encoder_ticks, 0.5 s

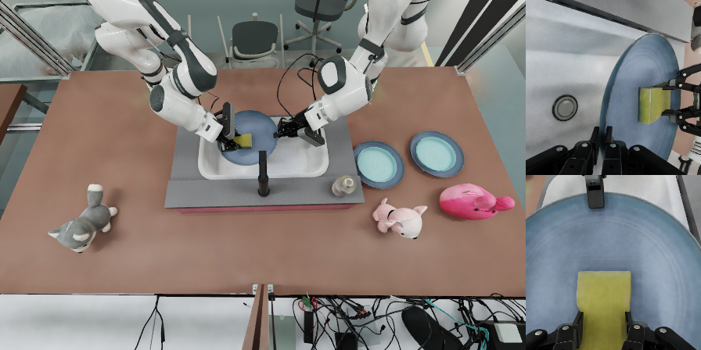R joints 15 9 26 -127 43 144 -85, 415 -86 206, -8 53 -84, 100 4 -7, 44. L joints -26 4 -17 -134 -76 150 21, 397 68 224, 2 -72 -69, 3 -69 72, 11. Camera 826 24 937, -34 -2 -94, 0 100 -2
2214,2150,2340,605,2540,3685,1080,44,1747,2093,1851,526,1178,3750,2282,11

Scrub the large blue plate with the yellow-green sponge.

2268,2234,2342,705,2449,3695,1190,5,1748,2092,1851,525,1179,3747,2282,0
